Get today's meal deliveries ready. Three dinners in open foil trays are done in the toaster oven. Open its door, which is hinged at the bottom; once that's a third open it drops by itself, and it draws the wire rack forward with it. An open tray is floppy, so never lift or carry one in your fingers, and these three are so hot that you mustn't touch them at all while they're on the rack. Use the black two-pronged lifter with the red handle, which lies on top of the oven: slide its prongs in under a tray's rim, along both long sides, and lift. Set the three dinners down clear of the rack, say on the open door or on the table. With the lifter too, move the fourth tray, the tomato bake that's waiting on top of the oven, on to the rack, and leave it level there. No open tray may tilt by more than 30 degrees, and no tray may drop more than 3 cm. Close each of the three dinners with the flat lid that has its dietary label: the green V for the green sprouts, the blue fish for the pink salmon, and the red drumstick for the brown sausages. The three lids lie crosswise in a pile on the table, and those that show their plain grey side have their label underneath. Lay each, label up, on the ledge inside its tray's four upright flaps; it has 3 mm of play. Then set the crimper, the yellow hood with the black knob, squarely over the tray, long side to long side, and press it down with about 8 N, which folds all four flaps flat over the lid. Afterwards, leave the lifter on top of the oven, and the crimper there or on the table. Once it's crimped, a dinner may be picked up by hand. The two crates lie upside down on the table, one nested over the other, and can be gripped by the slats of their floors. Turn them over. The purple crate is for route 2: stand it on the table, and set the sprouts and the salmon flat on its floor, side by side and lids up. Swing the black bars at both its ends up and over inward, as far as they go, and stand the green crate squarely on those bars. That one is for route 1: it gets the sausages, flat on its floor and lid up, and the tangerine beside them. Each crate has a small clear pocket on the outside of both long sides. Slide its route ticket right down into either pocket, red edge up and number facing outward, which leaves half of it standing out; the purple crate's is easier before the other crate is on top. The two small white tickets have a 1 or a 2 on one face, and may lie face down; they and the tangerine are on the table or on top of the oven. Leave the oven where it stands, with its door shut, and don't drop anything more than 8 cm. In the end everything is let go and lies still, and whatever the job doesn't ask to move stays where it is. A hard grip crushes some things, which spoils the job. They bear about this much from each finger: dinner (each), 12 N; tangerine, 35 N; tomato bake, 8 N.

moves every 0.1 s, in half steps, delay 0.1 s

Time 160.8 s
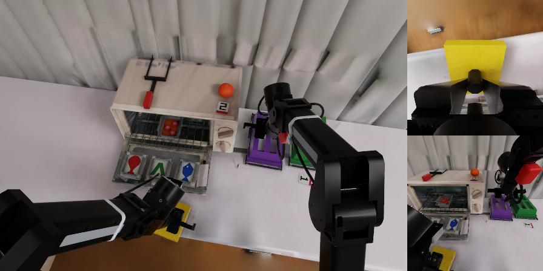C558 R552678361508594534402501520031 L477688304512595529406501534022

L494506499
L494504499
L494502499
L494502499
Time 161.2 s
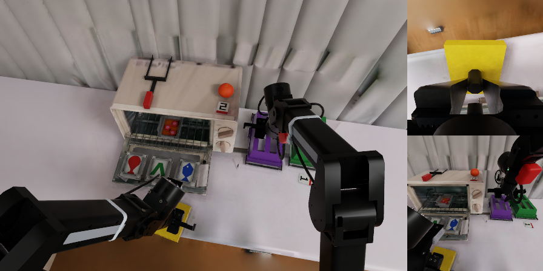C558 R552678361508594534402501520031 L477689304512595529406501534022

L494502497
L494502497
L496502498
hold
